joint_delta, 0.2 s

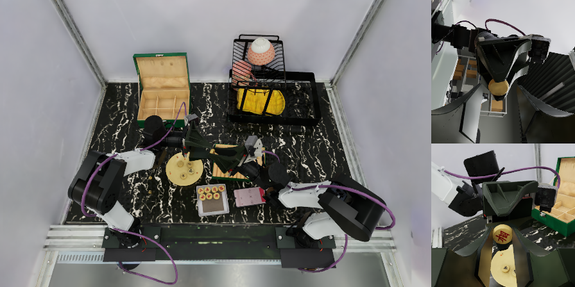R joints 50 80 19 80 -9 16, 220 10 240, 48 82 32, 88 -43 -20, 25. L joints -22 94 41 57 74 -107, 232 29 234, -10 -99 1, 23 -2 97, 44. Camera -163 -6 950, 51 1 -86, 0 -100 -1

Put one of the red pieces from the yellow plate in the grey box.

R497485488496496501491 L530508503505530498501
